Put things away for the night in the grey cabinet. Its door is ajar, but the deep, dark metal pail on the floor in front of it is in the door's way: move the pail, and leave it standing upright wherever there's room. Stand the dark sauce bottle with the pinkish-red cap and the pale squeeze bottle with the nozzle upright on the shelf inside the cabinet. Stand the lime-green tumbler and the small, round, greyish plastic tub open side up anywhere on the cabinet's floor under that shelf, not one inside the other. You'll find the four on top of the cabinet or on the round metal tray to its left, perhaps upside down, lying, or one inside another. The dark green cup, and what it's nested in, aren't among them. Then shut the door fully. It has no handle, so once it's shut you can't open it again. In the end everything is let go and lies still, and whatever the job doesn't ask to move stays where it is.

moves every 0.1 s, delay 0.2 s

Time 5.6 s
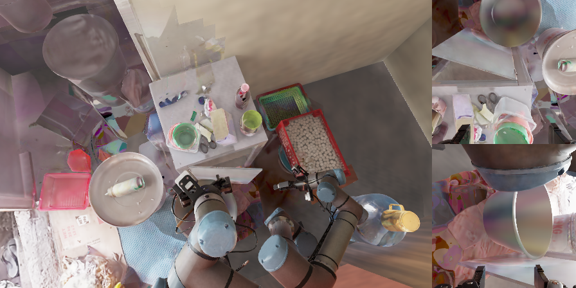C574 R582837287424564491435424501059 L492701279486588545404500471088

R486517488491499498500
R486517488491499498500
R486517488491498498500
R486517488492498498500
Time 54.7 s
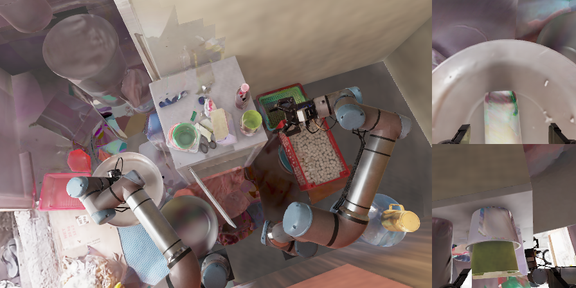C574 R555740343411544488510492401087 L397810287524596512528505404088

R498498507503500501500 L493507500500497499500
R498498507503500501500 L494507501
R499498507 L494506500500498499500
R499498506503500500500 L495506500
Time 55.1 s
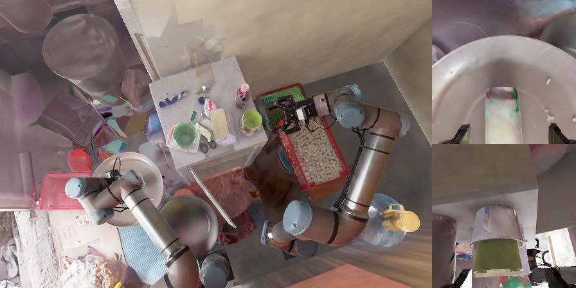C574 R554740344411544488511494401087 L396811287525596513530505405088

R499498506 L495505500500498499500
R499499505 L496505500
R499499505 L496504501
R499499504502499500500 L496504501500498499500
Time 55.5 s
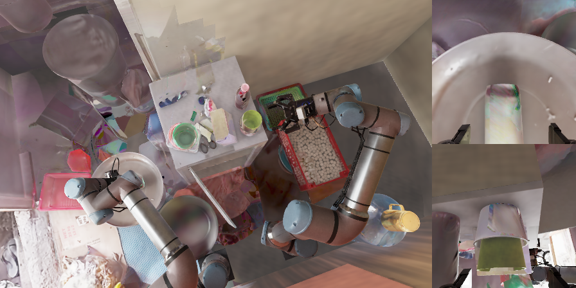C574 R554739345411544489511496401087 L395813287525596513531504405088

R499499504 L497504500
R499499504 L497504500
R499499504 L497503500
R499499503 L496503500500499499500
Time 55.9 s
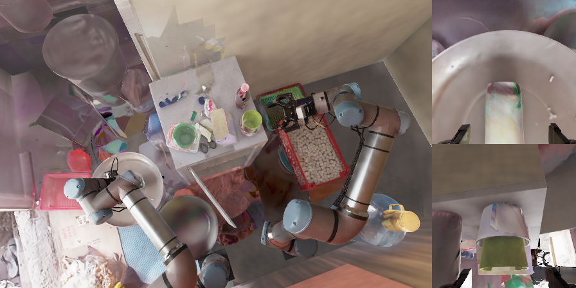C574 R554739346411544489511497401087 L394814287526596513532504406088

R499499503501500501500 L496504500
R499499503 L496503501500498499500
R499499503 L497504500
R500499503501500501500 L497503500
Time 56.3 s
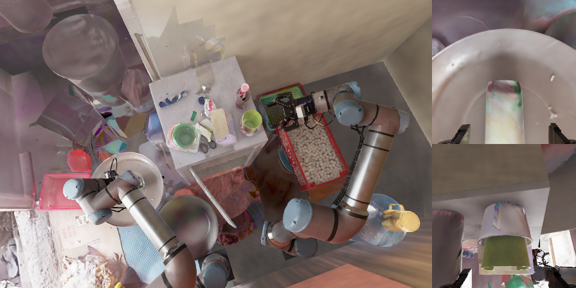C574 R554739347411544489512498401087 L393814287526596513533504406088

R500499502 L498503500
R500499502 L498502500
hold
hold
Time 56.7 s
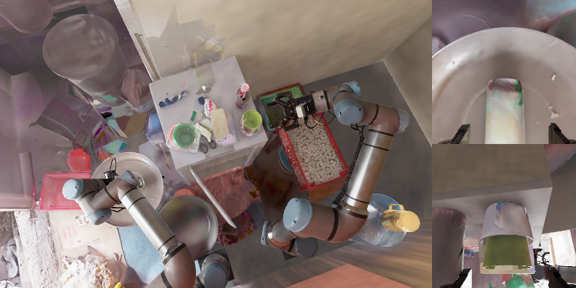C574 R553739348411544489512499401087 L393815287526596514534504406088

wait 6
R495503499 L501505502
R491506499 L501511503
R486509498 L502517503
R482510498 L503522504
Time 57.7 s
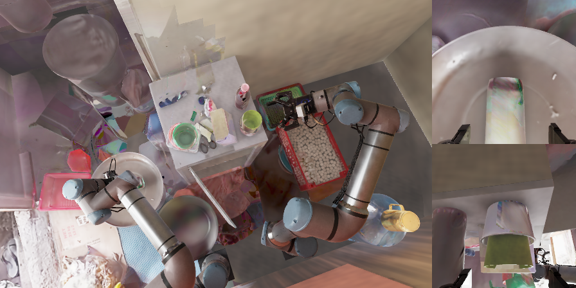C574 R553739348410543489512499401087 L392816287526596514535504406088

R483510498 L503521504
R482510497 L504522504
R481510497 L505523503
R480510497 L506524503
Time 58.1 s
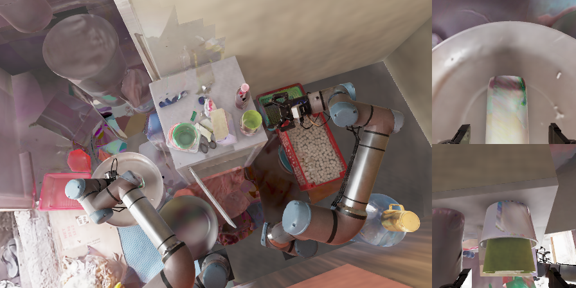C574 R550741348410543489512499401087 L392820288526596514535504406088

R480510497 L507524503
R479510497 L507524503
R479510497 L508525503
R479510497 L507524503
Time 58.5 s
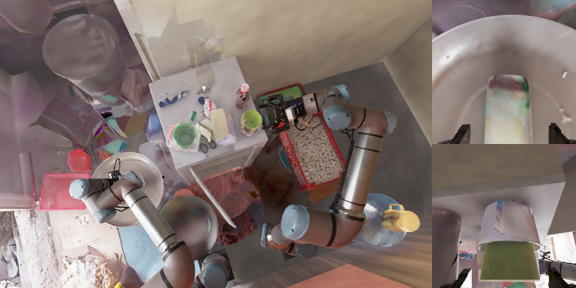C574 R545743347410543489512499401087 L393825288526596514535504406088

R480509497 L507524503
R481509497 L507524503
R484507497 L506520503
R487506498 L506516502
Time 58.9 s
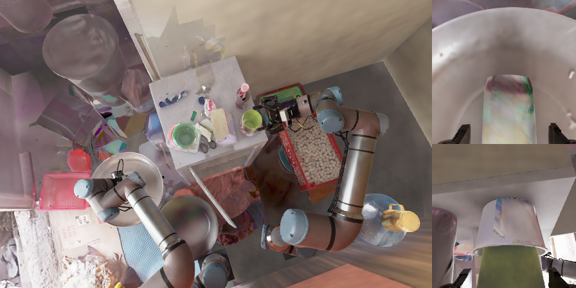C574 R540746346410543489512499401087 L395831289526596514535504406088

R491504498 L504511502
R494502499 L503507501
R496501499501500499460 L502504501500499500460
R498500499501500499460 L502503500500499500460
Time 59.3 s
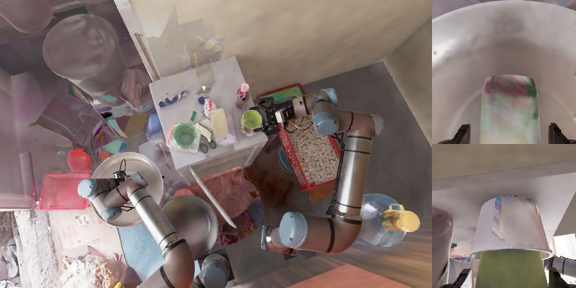C574 R537747346410543489512499401087 L396835290526596514535504406088

R499500500501500499460 L502502500500500500460
hold
R499500500500500500460 L501500500500500500460
R500500500500500500460 L500499500500500500460
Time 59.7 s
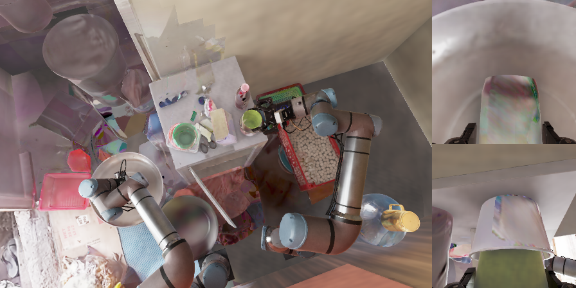C574 R537748346411544489512499401078 L396836290526596514535504407070

R500500499500500500460 L500499500500500500460
R500500499500500500460 L500499500500500500460
hold
hold
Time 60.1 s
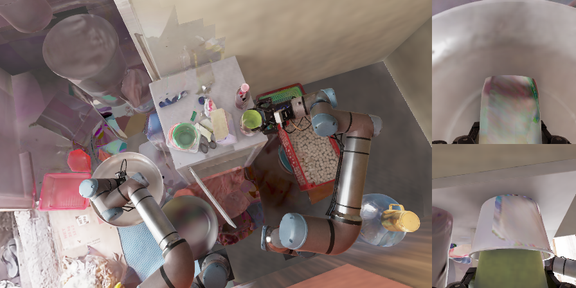C574 R536748346411544489512500401076 L397836290526595514535504406064

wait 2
R500494500 L499494500
R500488500 L499488500
R500482500 L499483500
R500481501 L499482500
R500480501 L499480500
R500479501 L499479500
R500477501 L499477500
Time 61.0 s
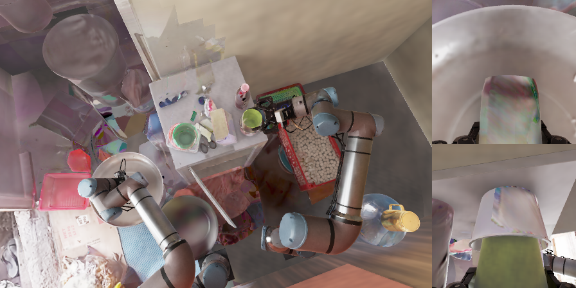C574 R536745346411544489512500401076 L397833290526595514535504406064

R500476501 L499476500
R500476500 L500476500
R500475500 L500476500
R500480500 L500480500
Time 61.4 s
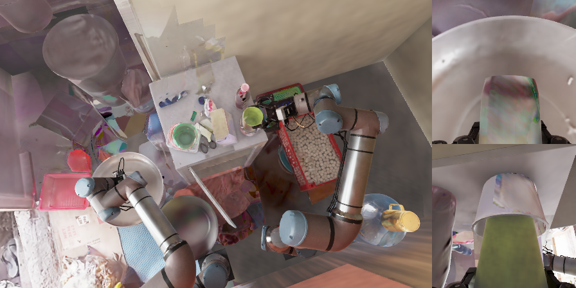C574 R536739346411544489512500401076 L397828290526595514535504406064

R500480500 L499480500
R500480500 L499479500
R500478501 L499477500
R500481501 L499480500
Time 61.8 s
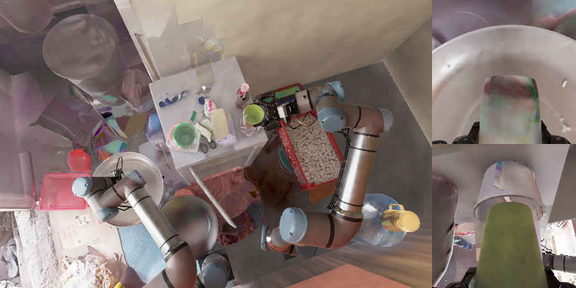C574 R536733346411544489512500401076 L397822290526595514535504406064

R500486501 L499485500
R500492500 L499491500
R500496500 L499495500
L500498500
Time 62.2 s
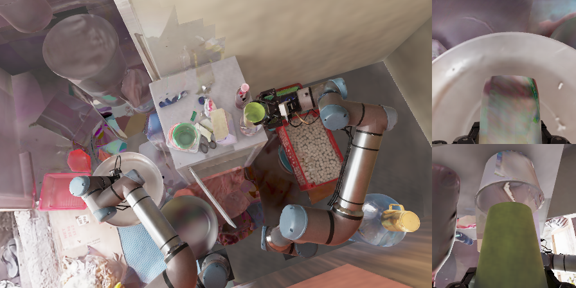C574 R536729346411544489512500401076 L397818290526595514535504406064

hold
hold
hold
hold
